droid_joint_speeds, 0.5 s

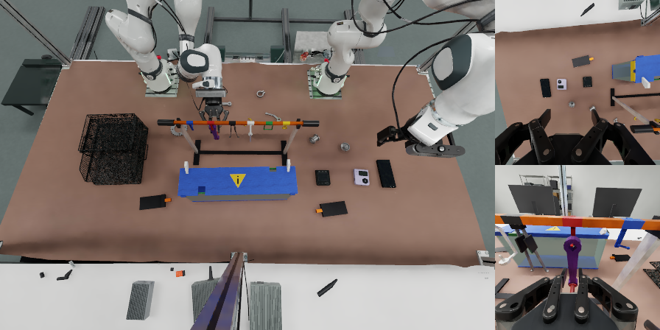R joints -39 -55 89 -144 -47 181 113, 432 -123 226, 88 4 -48, 5 -100 1, 29. L joints -2 7 1 -90 2 94 1, 585 517 428, -3 4 -100, -9 -100 -4, 87. Camera 868 27 1050, -31 0 -95, -1 100 0

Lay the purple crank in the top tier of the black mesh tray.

[0.04, 0.40, -0.04, 0.03, -0.03, -0.22, -0.20, 1.00, 0.00, 0.00, 0.00, 0.00, 0.00, 0.00, 0.00, 0.01]
